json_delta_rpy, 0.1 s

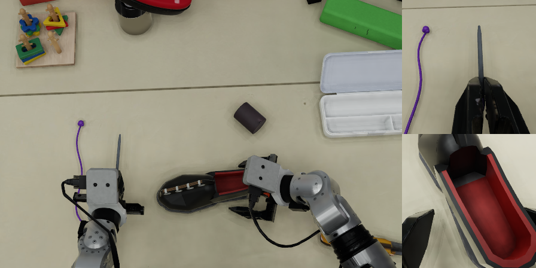R 307 -48 21, 21 75 -62, 96 -27 0, 81. L 328 178 51, 86 -5 -51, -5 -100 1, 5. Camera 66 31 930, 36 -1 -93, -3 -100 0

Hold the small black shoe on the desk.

{"right": {"position": {"x": -12.5, "y": 2.0, "z": -0.4}, "rotation": {"roll": 3.0, "pitch": -1.0, "yaw": -2.2}, "grip": 1.00}, "left": {"grip": 0.00}}
